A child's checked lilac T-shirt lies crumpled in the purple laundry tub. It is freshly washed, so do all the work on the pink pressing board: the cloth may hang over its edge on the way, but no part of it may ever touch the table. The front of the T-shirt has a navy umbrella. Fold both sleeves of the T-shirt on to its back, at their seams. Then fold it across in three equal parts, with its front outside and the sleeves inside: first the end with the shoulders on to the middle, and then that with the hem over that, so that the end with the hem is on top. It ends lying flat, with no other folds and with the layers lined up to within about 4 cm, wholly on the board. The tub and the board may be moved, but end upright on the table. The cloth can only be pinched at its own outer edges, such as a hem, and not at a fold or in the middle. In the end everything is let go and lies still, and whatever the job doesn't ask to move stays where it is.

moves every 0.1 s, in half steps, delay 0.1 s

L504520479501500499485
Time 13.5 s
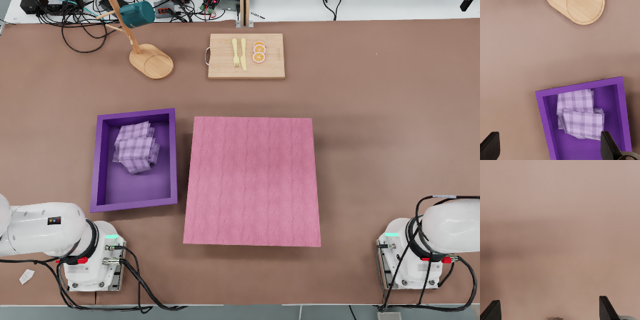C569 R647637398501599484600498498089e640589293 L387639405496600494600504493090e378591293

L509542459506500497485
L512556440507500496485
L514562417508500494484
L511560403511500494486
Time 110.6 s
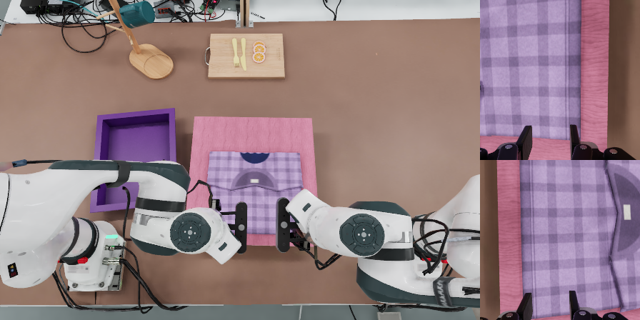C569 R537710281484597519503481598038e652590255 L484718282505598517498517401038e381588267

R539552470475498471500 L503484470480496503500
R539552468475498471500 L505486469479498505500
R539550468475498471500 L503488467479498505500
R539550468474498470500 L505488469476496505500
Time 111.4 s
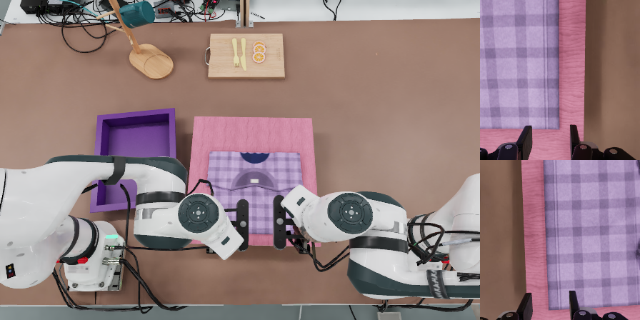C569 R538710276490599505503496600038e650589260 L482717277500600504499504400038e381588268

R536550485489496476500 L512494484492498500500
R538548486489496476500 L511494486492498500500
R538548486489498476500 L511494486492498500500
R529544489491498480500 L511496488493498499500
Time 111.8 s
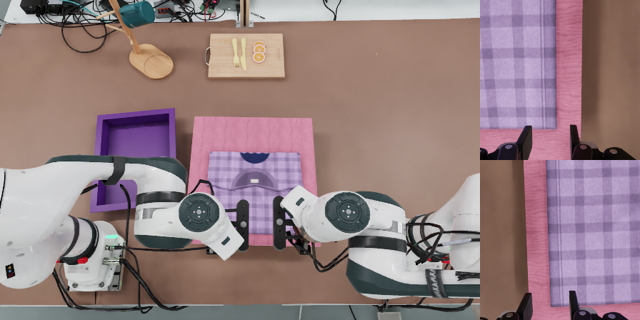C569 R539712275493600503503497600038e649589260 L482717277499600502499502400038e381588268

R520538494494498486500 L508498491
R513528495495498490500 L504502496
R507516498 L503504497
R503504500
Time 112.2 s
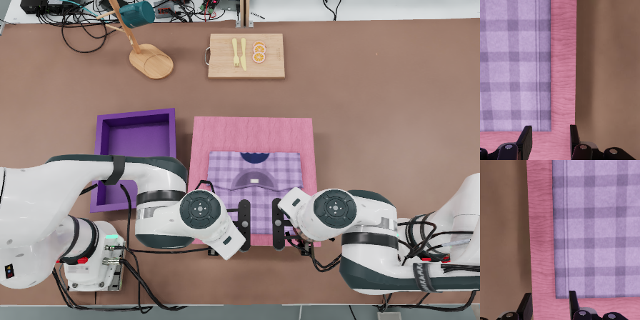C569 R542717274500600499502501600038e645588263 L483716275500600500500500400038e381588268

R501496501
R502492504
R503494503
R504494504
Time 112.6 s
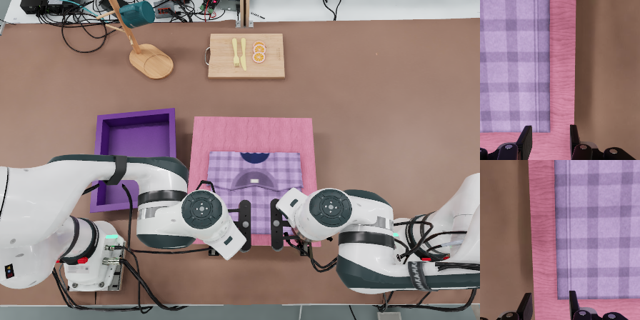C569 R542717274501600498502502600038e643588264 L483716275500600500500500400038e382588268

R504494504
R506494505
R506496505
R506496505
R506496505
R506496505
R506500505
R504502504
R504504504
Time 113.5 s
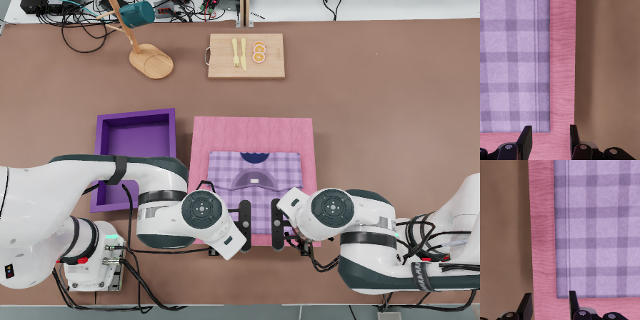C569 R542716274500600499502501600038e645588263 L483716275500600500500500400038e382588268

R501502501
R499502501
hold
hold
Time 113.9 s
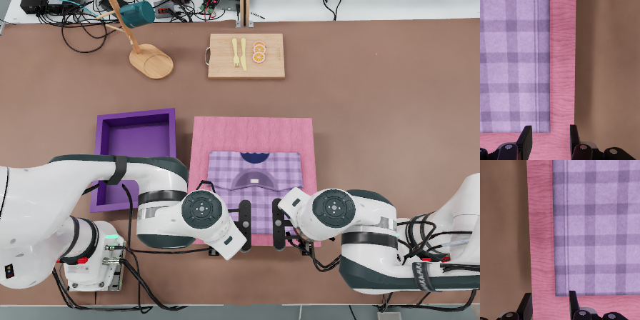C569 R543717274501600499501501600038e645588263 L484716275500600500500500400038e382588268

R496530504501502501500 L497528509
R495552506501504501500 L498550514501504501500
R495562506 L495562517
R493570504500506500500 L494570519
R489570503499506499500 L495566520
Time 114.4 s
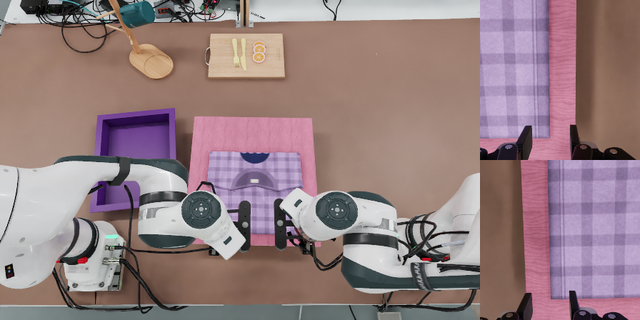C569 R544720275499600501501499600038e644588263 L484721275500600499499499400038e384588269

R486564500497506497500 L498558520
R486556498497506497500 L498546520504504501500
R484550496497506497500 L498538517504504501500
R486544495 L496532516504504501500
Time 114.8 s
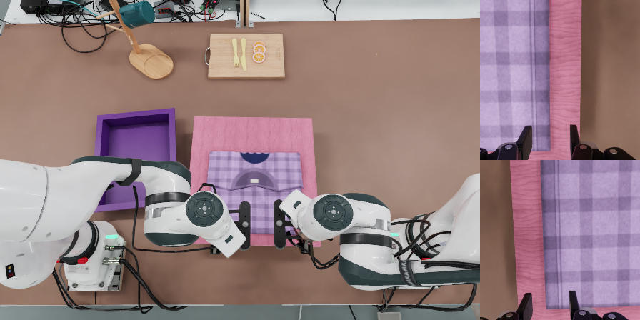C569 R544727276499600502502498600038e638588265 L484728276500600498499498400038e390589271

R486540495 L495530514504504501500
R487540493 L495530514504504501500
R489540495 L493530516504504501500
R489538495 L493528516504504501500
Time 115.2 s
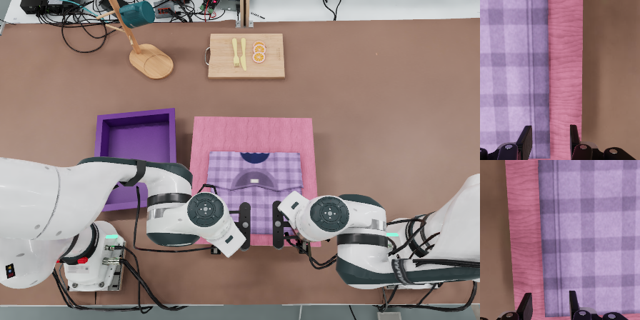C569 R543730276499600502503498600038e635588267 L484731276500600498498498400038e393589272

R489532495 L495522514504504501500
R489528495 L495518514504504501500
R489522495 L495512514506504503500
R489520495 L495510514506502503500
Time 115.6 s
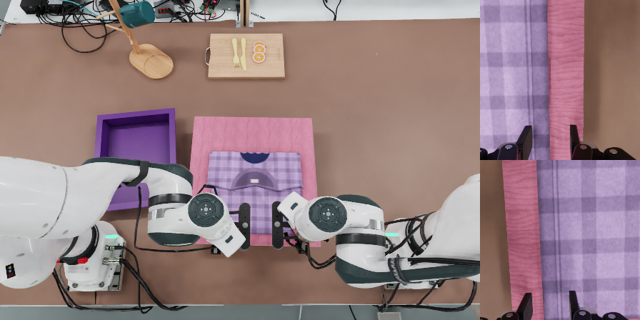C569 R543732276499600502503498600038e633588268 L484733276500600498498498400038e394589272

R490520493 L495510514
R490520493 L496510513
R490518493 L496508510
R491514495 L497506506
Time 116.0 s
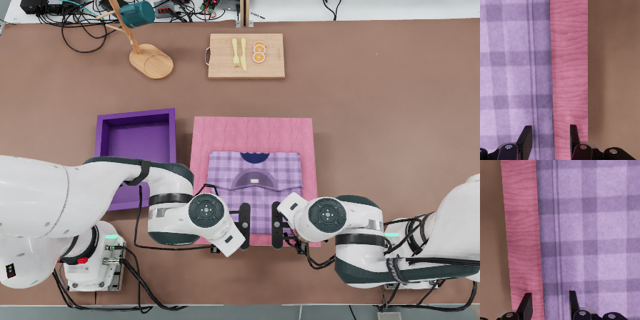C569 R543733276499600502504498600038e632588268 L483734278499600499497499400038e395590272

R491506497
R491500497
R494496500
hold
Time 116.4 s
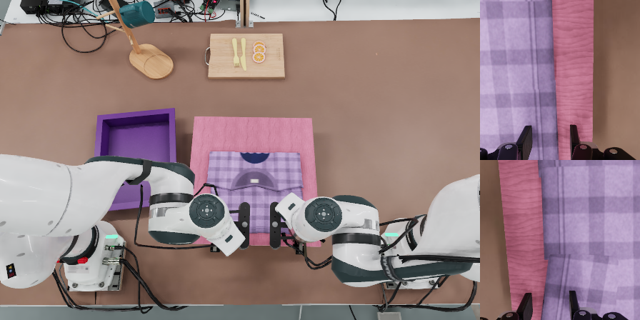C569 R542735276500600500505500600038e629588269 L483735278499600500497500400038e395590273

hold
hold
hold
hold
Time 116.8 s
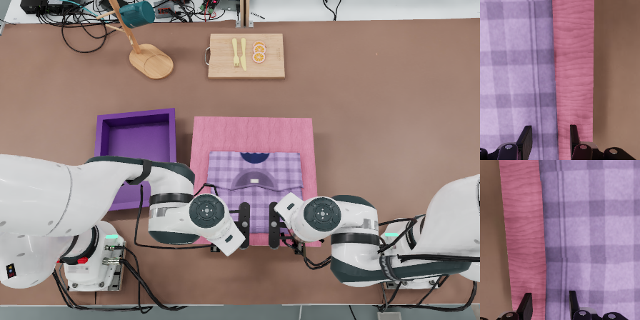C569 R542735276500600500505500600038e628588269 L483734278499600500497500400038e395590273

hold
hold
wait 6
R501498501500498500462 L500500500500500500462
R501498501500498500462 L500500500500500500462
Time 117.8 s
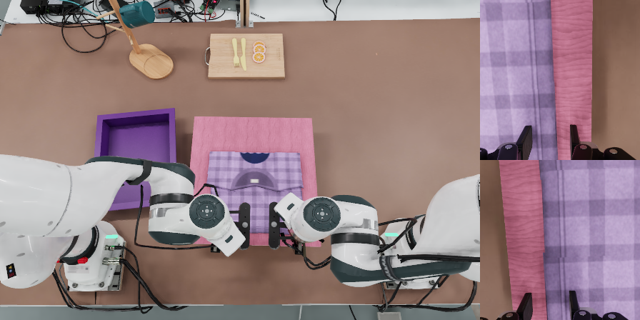C569 R542735276500600500505500600037e628588269 L483734278499600500497500400038e395590273

R501498501500498500463 L500500500500500500462
R504500498500498500478 L500500500500500500478
R507502501500500500488 L497502506500500500488
R504502501499500501488 L497502506500500500488
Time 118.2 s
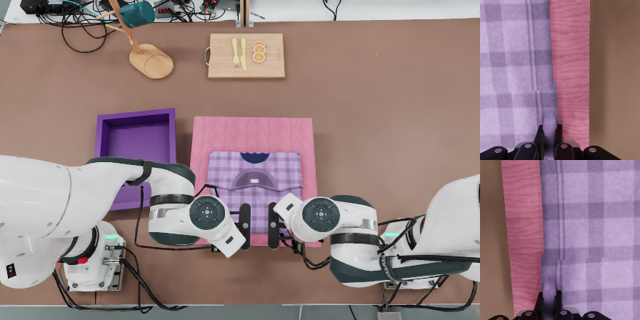C569 R542735275500600500504500600012e628588269 L483734278499600500497500400012e395590273

R504502501499500501488 L497502503500502500488
hold
hold
hold
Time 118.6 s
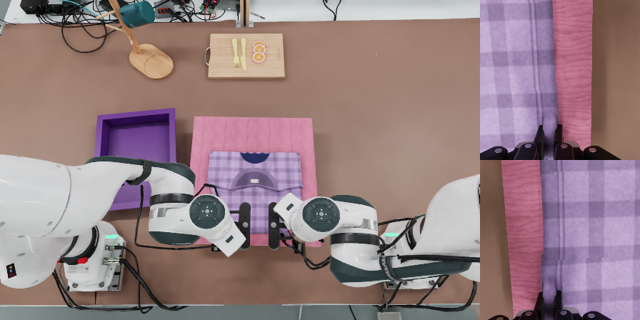C569 R542735276500600500504500600012e628588269 L483734278499600500498500400012e395590273

hold
hold
hold
hold
hold
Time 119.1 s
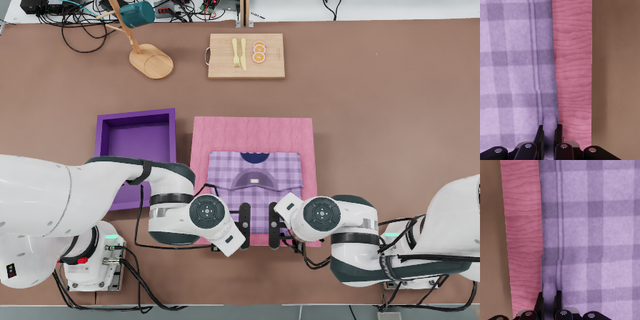C569 R542735276500600500504500600012e629588269 L483734278499600500497500400012e395590273

hold
hold
hold
R502458507489500500490 L499460507490498499490
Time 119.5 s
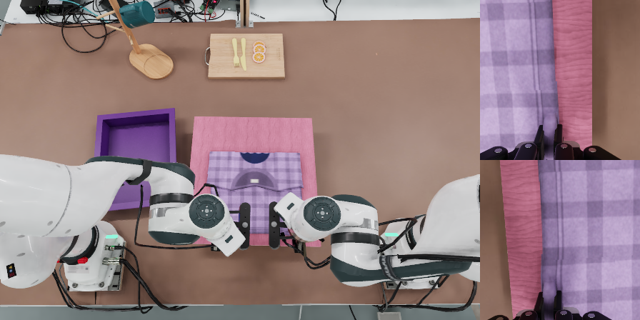C569 R542735276500600500504500600012e629588269 L483734278499600500497500400012e395590273

R503416517479500499490 L499418516477498498490
R503380535472500498490 L500382533469498498490
R494354544469500501490 L500352547465496497490
R489354556466498501490 L499344562464496494490
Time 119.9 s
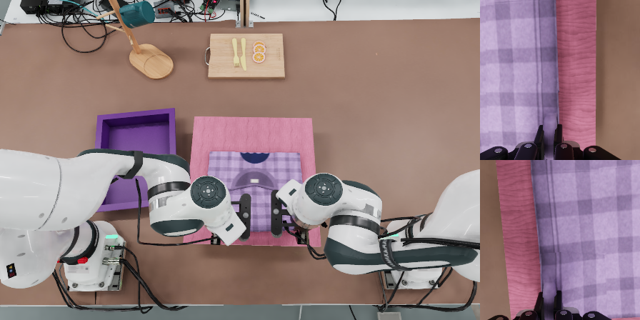C569 R544727280501599489505511599012e635587268 L483728282499600491496491400012e392589273

R489364567466498501490 L499352568462496494490
R489386585465498500490 L498372578460496496490
R488404601465500497490 L501390586460498496490
R485430604466500495490 L507414583462498497490
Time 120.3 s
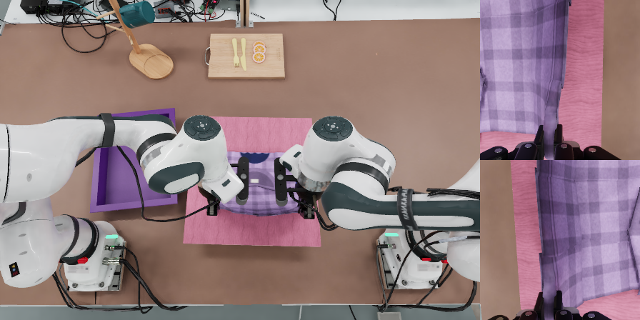C569 R544707291499596473503527596012e643587268 L482709295500597475498475403012e383588274

R482452601467500494490 L514434579465498497490
R476472593470498494490 L521452569466498498490
R473490593471498492490 L525470567466498498490
R473500596470498491490 L526480571466500498490
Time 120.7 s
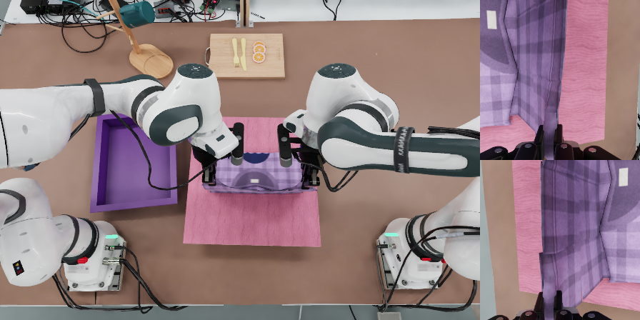C569 R545698305498592460502540592012e640587273 L480700310502592461499462408012e385588278

R475504597471498492490 L528486573466500498490
R476514601469498492490 L528494576466500498490
R476524604469498492490 L528502578466498498490
R479530601470500494490 L531506575467498497490
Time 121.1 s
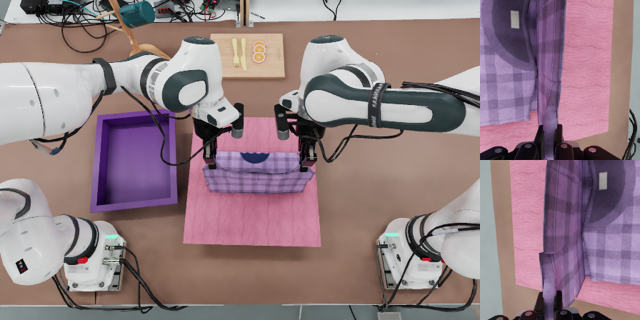C569 R545698318499586449501551586012e630588283 L479701322501587450500450413012e394591287

R478542600469500492490 L531516573465498497490
R479552595469498492490 L530524570463500496490
R480556591469498492490 L530528567466500495490
R481570584467498494490 L530540561464500494490
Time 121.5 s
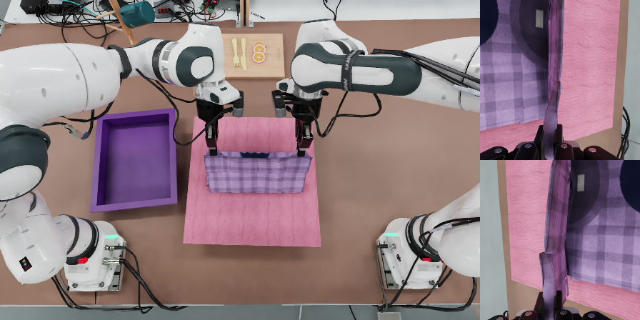C569 R545702330500578438500562578012e619593296 L479706334501579439501439421012e405598298

R481580578467498494490 L531548554463498496490
R484580570467498494490 L531544546464498494490
R485578557470498494490 L531542534467500494490
R484574546472498495490 L532536527470500494490
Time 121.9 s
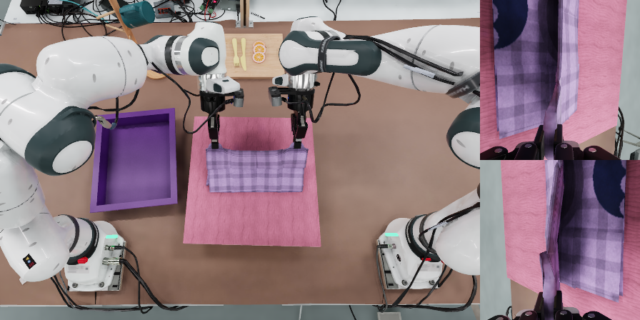C569 R544711340500569428500572569012e609602310 L479716343501570429503429430012e414609310

R486570536474500495490 L533532517471500492490
R485568530474500495490 L532530513471498492490
R487550523480500495520e462574558 L531512508477498492521e509558552
R488534516484500496520e472556542 L531496502483498492521
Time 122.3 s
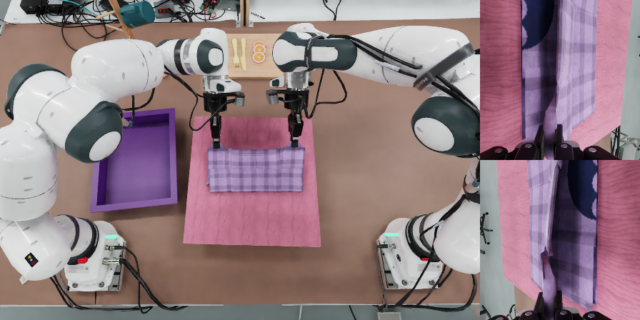C569 R544720344500562421500579562012e603611319 L479726346500562422504422438012e419619319

R489520512490498496520 L531478499487498491521
R492510509494498495511 L525470496491500492511
R493508507494500495500 L524466495493500493500
R495510506496500493500 L522468494493500493500
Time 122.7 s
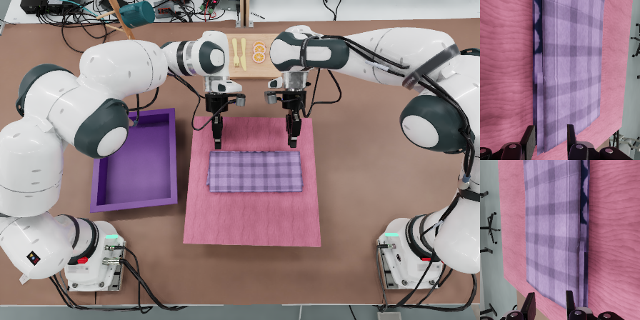C569 R543722345500559419499581559032e601616322 L480728347501560420503420440033e420623322

R497514506497500494500 L520474494494498495500
R497514506497500494500 L513484495496496496500
R499510504 L506492497
R500504503 L503498497
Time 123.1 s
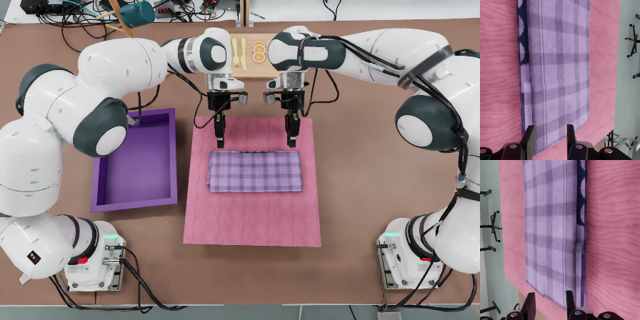C569 R542723346502557418499582557032e600617324 L483724347502558419501419442032e419623322

hold
R504466523 L498470520
R506434547 L496442543
R521410550514502500500 L482416549513500501500
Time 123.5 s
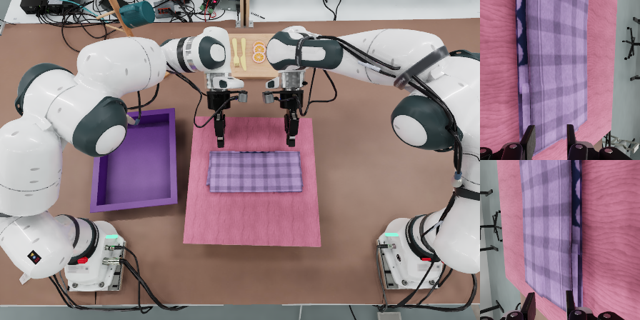C569 R542722347502556417501583556032e600619324 L483722347503557418501418443032e418622323

R537400548527502501500 L468404549527502501500
R559396528541502500500 L446400531541504503500
R578390507551500498500 L425394512553506505500
R589390493558500500500 L415394497558506505500
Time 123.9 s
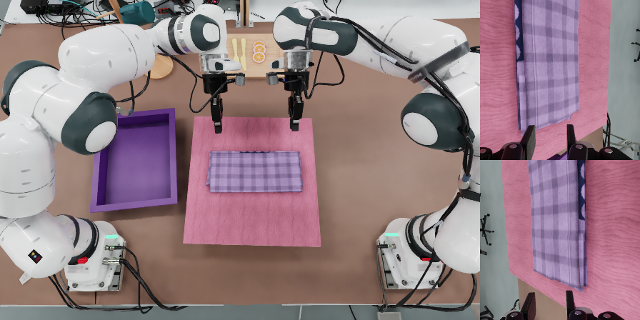C569 R544709356500565424502576565032e604613321 L481710355504564424501424436032e414617320

R596394480561500499500 L406396486562506504500
R597400473562500501500 L403400480562506504500
R598406471562500501500 L400404481561504502500
R577440474547498500500 L423438483545504501500
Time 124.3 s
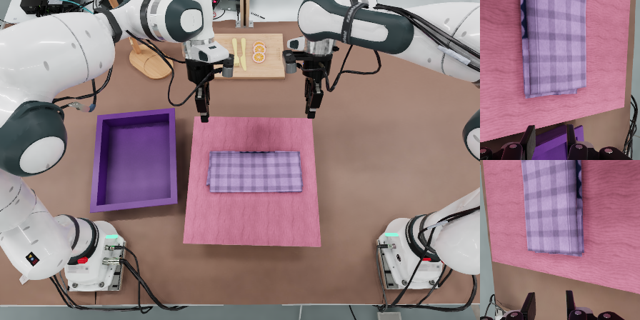C569 R554692358500583444503556583032e616597305 L471693357502583444500444417032e403600304

R554472474530498500500 L446470485527502501500
R536502479517496499500 L466500490516502501500
R525522491511496497500 L477518501510502504500
R521526498510496495500 L483520506510504504500
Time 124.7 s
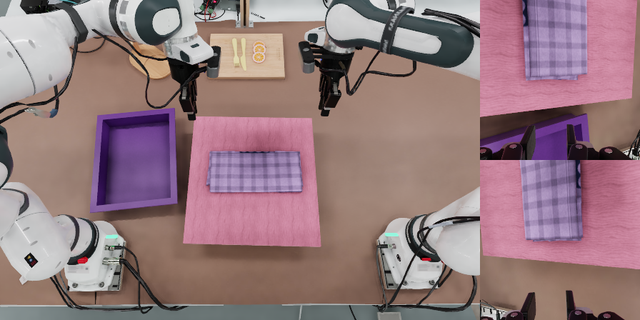C569 R560684355498589455503545589032e627590292 L465685354503589455500455411032e393592293

R517520499508496497500 L485514508510504504500
R513510498507496498500 L490506505507504501500
R510500495 L493498502
R507492496 L494494500
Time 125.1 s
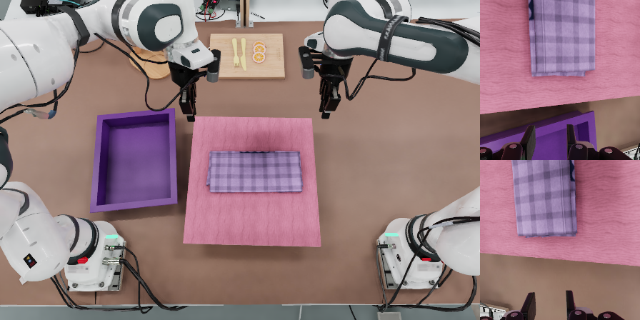C569 R562688355500590457503543590032e627590292 L464688355501590457500457410032e393592292

R504490496 L493492499
R503492497 L496494499
R501496499 L497498497
hold
